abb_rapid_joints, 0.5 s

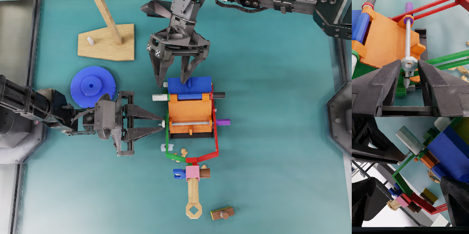R joints -27 38 -14 50 80 12, 88 34 117, -71 30 -63, 29 -70 -66, 70. L joints -3 20 64 -4 -68 4, -8 68 72, 3 -96 -27, -100 -2 -4, 16. Camera -156 -7 792, 22 4 -97, 0 -100 -5
T_ROB_R: MoveAbsJ [-27.4,37.9,-13.7,50.3,80.3,11.6], vmax, fine, tool0;
T_ROB_R: g_MoveTo 69.7;
T_ROB_L: MoveAbsJ [-2.5,20.4,64.1,-4.0,-67.5,4.3], vmax, fine, tool0;
T_ROB_L: g_MoveTo 16.0;

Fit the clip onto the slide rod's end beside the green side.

T_ROB_R: g_MoveTo 70.3;
T_ROB_L: MoveAbsJ [-2.3,21.8,63.7,-3.7,-68.6,4.1], vmax, fine, tool0;
T_ROB_L: g_MoveTo 0.0;
